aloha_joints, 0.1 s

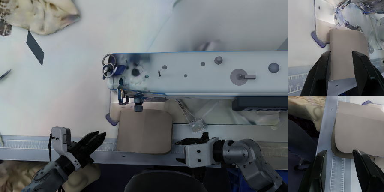R joints -10 -40 27 -38 -1 22 60, 131 -7 66, -5 82 -56, 99 10 6, 33. L joints 48 59 28 -28 -91 26 -25, 161 204 77, 67 -55 -50, -10 -73 67, 28. Camera 152 3 861, 15 11 -98, 5 -99 -10
[0.840, 1.038, 0.482, -0.489, -1.585, 0.453, -0.429, 0.34, -0.168, -0.696, 0.479, -0.671, -0.018, 0.392, 1.056, 0.40]

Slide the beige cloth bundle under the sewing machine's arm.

[0.840, 1.038, 0.482, -0.489, -1.585, 0.453, -0.429, 0.35, -0.187, -0.653, 0.551, -0.681, -0.070, 0.405, 1.022, 0.41]
